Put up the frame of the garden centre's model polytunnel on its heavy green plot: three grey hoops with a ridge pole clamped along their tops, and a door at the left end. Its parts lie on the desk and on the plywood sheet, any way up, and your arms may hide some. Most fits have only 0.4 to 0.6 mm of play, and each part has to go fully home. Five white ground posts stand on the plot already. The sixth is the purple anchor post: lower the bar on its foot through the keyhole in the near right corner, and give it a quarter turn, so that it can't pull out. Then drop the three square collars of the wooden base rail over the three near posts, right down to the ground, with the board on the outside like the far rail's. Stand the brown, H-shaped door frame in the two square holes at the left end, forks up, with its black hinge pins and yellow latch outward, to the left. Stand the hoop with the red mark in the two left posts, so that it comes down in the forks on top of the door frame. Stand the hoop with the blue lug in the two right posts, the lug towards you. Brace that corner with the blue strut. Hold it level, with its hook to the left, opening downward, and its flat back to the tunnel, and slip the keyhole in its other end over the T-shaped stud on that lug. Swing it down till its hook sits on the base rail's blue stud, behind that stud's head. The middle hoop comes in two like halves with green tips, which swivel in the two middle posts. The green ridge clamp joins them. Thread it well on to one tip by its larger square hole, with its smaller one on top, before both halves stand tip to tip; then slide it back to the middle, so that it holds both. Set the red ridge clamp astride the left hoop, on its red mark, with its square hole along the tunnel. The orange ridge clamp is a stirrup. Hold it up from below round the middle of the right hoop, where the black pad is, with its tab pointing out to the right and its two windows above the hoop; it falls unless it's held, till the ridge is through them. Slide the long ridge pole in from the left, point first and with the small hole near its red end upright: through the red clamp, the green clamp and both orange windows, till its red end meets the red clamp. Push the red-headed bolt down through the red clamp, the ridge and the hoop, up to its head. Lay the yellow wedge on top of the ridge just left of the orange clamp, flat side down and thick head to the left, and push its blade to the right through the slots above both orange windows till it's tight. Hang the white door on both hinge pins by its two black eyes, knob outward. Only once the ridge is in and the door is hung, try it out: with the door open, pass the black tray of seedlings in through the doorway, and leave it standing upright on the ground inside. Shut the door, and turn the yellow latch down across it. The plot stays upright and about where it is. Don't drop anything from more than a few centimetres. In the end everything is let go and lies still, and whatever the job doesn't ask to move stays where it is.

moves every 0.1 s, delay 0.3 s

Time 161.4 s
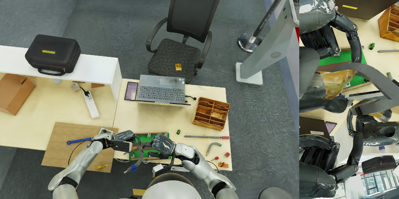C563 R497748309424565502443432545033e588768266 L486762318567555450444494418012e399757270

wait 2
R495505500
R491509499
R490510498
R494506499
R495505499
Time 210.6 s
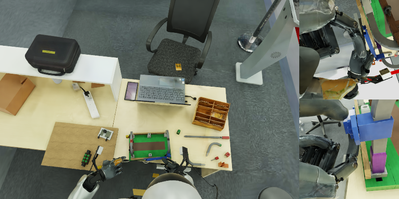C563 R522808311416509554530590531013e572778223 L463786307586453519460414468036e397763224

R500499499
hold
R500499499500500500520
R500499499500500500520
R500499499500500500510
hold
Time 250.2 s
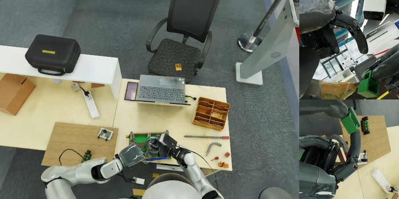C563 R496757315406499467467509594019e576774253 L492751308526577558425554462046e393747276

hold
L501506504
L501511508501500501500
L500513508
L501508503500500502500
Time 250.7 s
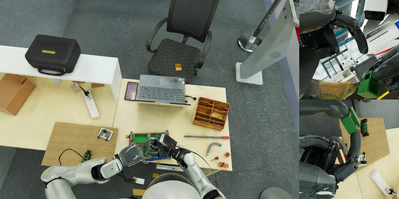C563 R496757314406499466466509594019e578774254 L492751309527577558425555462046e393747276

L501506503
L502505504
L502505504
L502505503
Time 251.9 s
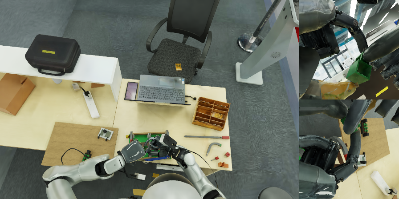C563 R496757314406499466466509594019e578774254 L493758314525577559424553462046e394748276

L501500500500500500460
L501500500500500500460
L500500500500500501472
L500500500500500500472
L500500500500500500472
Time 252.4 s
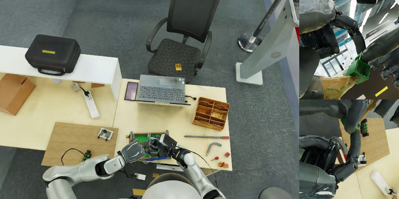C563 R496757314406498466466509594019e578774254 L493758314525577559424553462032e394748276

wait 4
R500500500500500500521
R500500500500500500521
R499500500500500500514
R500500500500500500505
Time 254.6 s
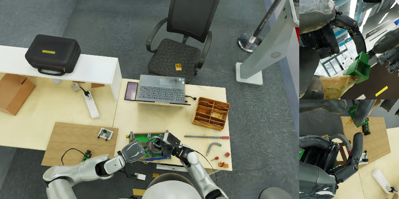C563 R501757316406498466466509593032e581774254 L493758314524577559424553462032e394748276

R507499503
R506499502
R506500503
R506500502
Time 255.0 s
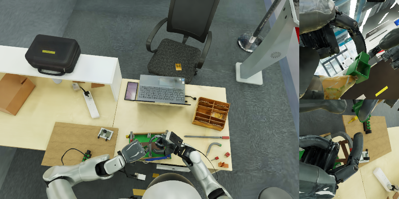C563 R504758317406499466466509593032e585773256 L493758314524577559424553462032e394748276

R505500502e510497505
R502499501e509497504
hold
hold
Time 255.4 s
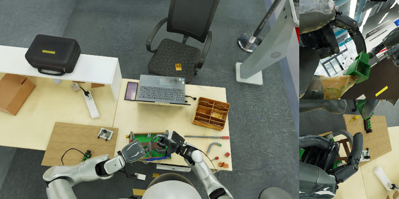C563 R506757318406498466466509593032e586773256 L493758314524577559424553462032e394748276

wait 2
R513499509505505495500 L509498508504503494490
R525499517509509490500 L517496516507506488490
R519499514506507493500 L512500511504504492490
R519499513506507493500 L513500511504504491490
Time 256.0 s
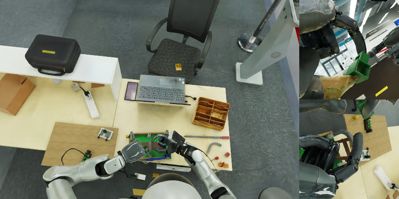C563 R508757319406500467467508594032e589772257 L494758314527576560425555464032e394749276

R525499517509509490500 L519497515507506487490
R519498514507507493500e517493505 L513500512504503492490
R520498512506505493500e519492505 L513499511504504491490
R527499514509506490500 L517496515506506487490
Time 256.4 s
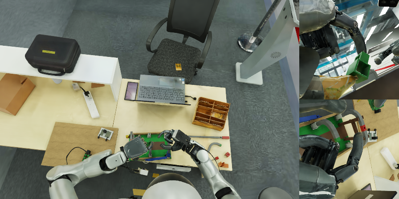C563 R516757325403515479479501598032e595771258 L500756320542565564432569475032e397751277

R522499512507506492500 L514499512504504491490e515502509
R522498511507504492500 L515497511505504491490e517502510
R528498514510504489500 L517494516507505488490
R525497513508504491500 L515496513505504491490
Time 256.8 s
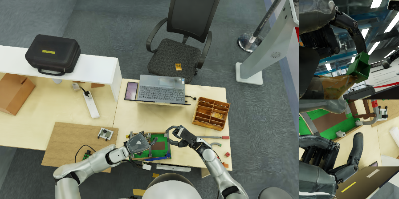C563 R526757331405528490487492599032e602768259 L505756325555553565442580485032e404753278

R518494513506497494500 L508497506502502496490
R516492517506491495500 L503498501
R504489514503488501500
R488488505499485506500
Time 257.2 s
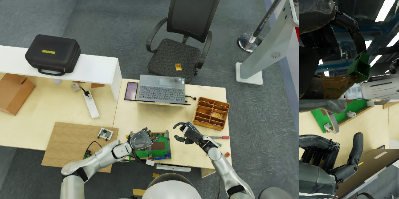C563 R535756335408540497489483598032e608764261 L511755330565541564451587493032e411755281

R479490498497483508500
R479491496497484509500
R487495497498491506500 Le502505496
R488499497499496503500 Le502505495
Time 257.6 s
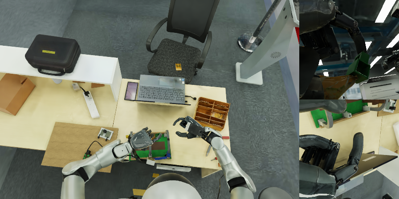C563 R534752339409537480471480593032e608759269 L511755330565541564452587494032e411755282

R487501495499496502500 L500502499
R486501494499496502500
R489500496499497502500
R491500496499497501500
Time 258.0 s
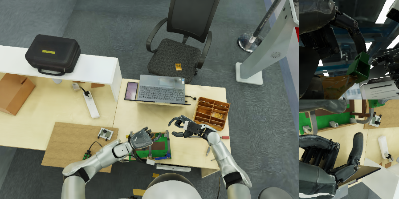C563 R528750337410529467461479590032e603758274 L511754330565540564452588494032e412756281

R493501497
R494501498500498501500
R494501498
R494501498499498501500
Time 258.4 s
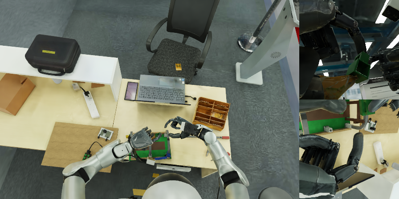C563 R524750335411527463457479588032e601758274 L511754330565540564452588494032e412756281

R494501498
R496500498
R498500499 Le502504496
Le502504496
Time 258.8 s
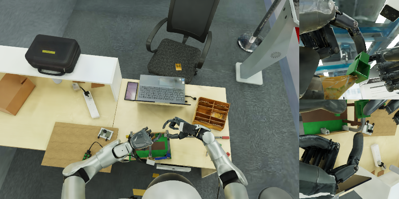C563 R522750334412526461456479587032e599758275 L511755330565540564452588494032e412756280

L501501499
hold
hold
hold
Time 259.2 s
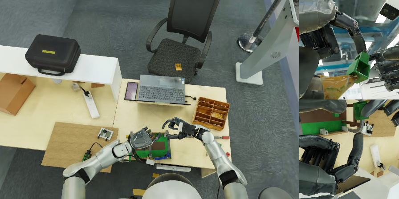C563 R521750334412525461455479587032e599758275 L511755331565540564452587494032e412757280

hold
R494503497
R489504494
R488504493500498500500
R493502496
R494502497
R494502497
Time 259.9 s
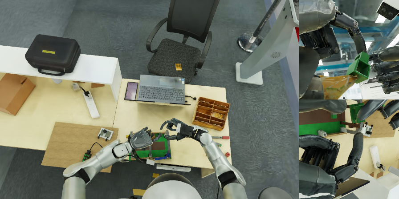C563 R518751333412525460455479587032e598759275 L511755330565540564452587494032e412757280

R494502497
R494502497
R494501497
R494501497
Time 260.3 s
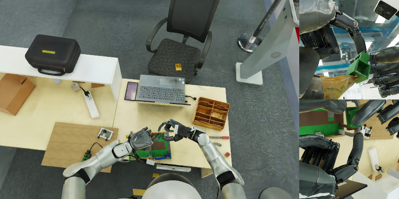C563 R516752331412525459454479586032e596760274 L511755330565540564452587494032e412757280

R495501497
R498501498
hold
hold
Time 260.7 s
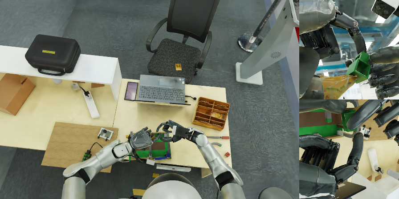C563 R514752330412525459454479586032e595760274 L511755330565540564452587494032e413757280

hold
R500500500500500500466
R500500500500500500466
R500500500500500500483
R500500500500500500483
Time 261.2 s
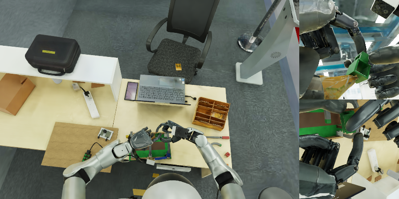C563 R513752330412525459454479586027e595761274 L511755330565540564452587494032e413757280

R500500500500500500483
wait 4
L500500500500500500523
L500500500500500500523
L500500500500500500517
L500500500500500500505
hold
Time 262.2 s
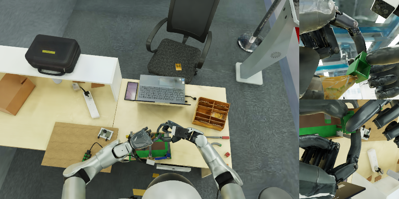C563 R513752330412525459454479586021e595761274 L511755331565540564452587494038e413757280

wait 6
L494496494
L490493489
L488495490
L492498496
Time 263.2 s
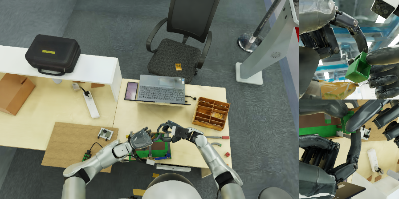C563 R513753330412525459454479586021e595761274 L511754330565540564452588494045e412757279

L493499497
L493497496
L493498496
L494498497
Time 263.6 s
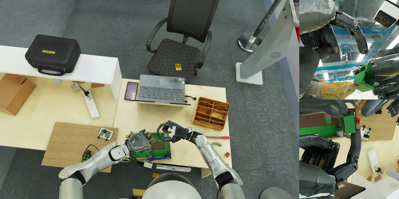C563 R513753330412525459454479586021e595761274 L508752326566540564452588495045e408756277

L494499497
L495498498
L495499498
L495498498
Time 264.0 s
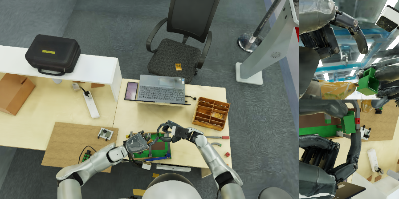C563 R513753330412525459454479586021e595761274 L505751324566540564452588495046e405756276

L496500499
L498500500e500503496
Le501503496
hold
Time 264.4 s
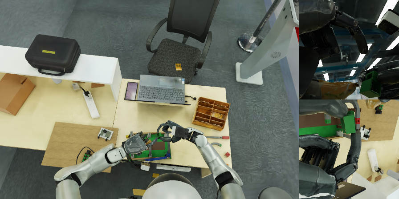C563 R513753330412525459454479586021e595761274 L504750323566540564452588495046e404756275

hold
hold
R496510504500502496490 L491509493495500501492
R493521508500503491490 L481518485489499501492
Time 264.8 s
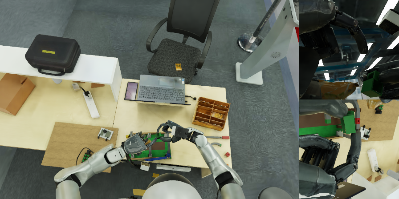C563 R513753330412525459454479586021e595761274 L504750323565540564452588494046e403756274

R492524509500503490490 L476523482487499502500
R492522510500503490490 L476524482487499502500
R491523510500503490490 L475524482487499502500
R491523510501503490490 L476524482487499502500
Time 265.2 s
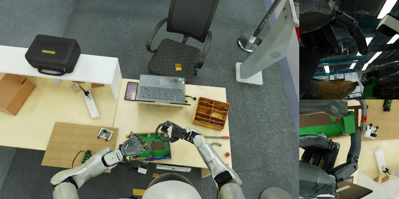C563 R511758332413532462455483588021e593760275 L499754319565546560452586486043e399756271

R491523510501503490490 L476523482487499502500e482497474
R491523510500503490490 L475523481487499502500e483497473
R491522509500503490490 L476524480487499502500
R491522509501503490490 L476523481487499502500
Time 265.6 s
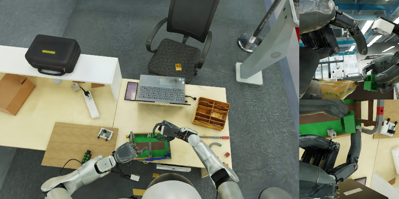C563 R508768336417545466457489590021e590759277 L490762312564557552450582470043e391754263

R491523510501503490490 L476522481487499502500
R492521509500503491490 L478521482488499502500
R495512506500502494490 L485514488493499502500e493497484
R496508500501501496490 L488511491494499501500e496499484
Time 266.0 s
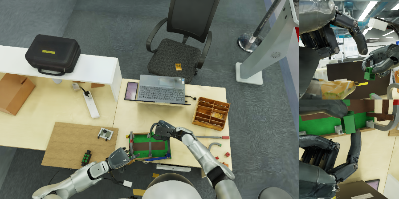C563 R504778340424557470460495592021e585758279 L481771304562567541449574455043e384752254

R497507496501501496490 L489512489493499500500
R497508494500501497490 L489511490494500501500
R498507495 L490509493495500501500
R498506496500500498490 L492507495496500501500
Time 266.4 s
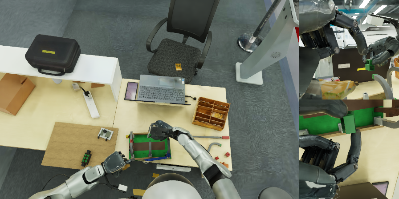C563 R502784341428564472462498593021e581757280 L475776299560572534449568447043e381750248

R498504497 L493506496497500501500e500502489
R498503497500500498490 L494505496497499500500e501503487
R499503497 L497506495496499500500
R499503497 L497505496
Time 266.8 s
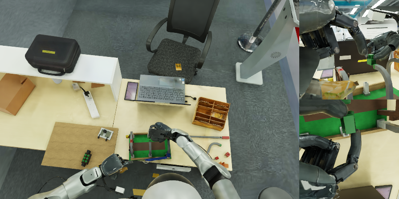C563 R502786340430566472463499593021e581758279 L472779297560575529448564444043e379748246

R499504498500501499490 L496504497498500500500
R499504498 L495504497497499500500
R499502498 L496503499e501502492
L498501500e502503493
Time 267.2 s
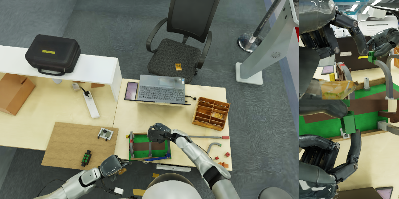C563 R501787339431567473463500593021e581758279 L471781295560576527448562441043e379749243

L501501498
hold
hold
hold
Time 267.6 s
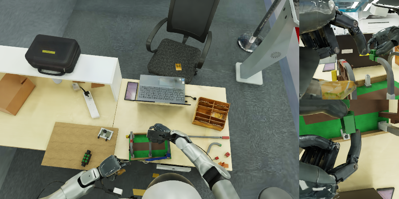C563 R501788339431567473464500593021e581759278 L469782295559576526448561439043e379749241

R500502500500501498490
R500503500
hold
hold
hold
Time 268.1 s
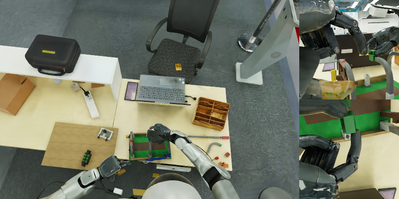C563 R501788339432568474465501594021e581759278 L469782294559576526448560439043e379749241

hold
R500500498
R500500496
R501500496
R501500496
R501500496
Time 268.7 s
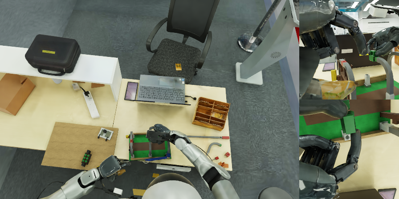C563 R501788338432568474465501594021e581759278 L469782294559576526448560439042e379749241

R501500496
R501500495
R501500494
R501500494
